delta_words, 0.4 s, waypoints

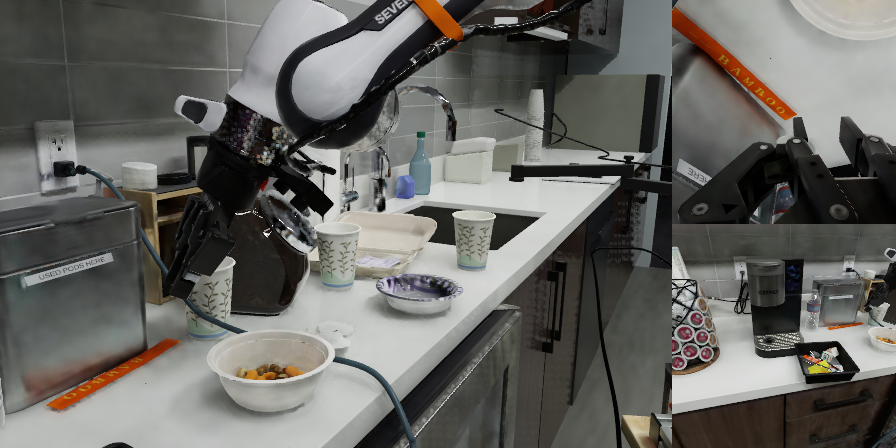R -181 219 687, -46 89 -2, 37 17 -91, 31. Camera 372, 0 21 98, 100 0 0

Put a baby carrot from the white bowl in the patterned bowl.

R right 47 down 17 near 6 tipaway 7 ccw 27 tipright 10 open 1
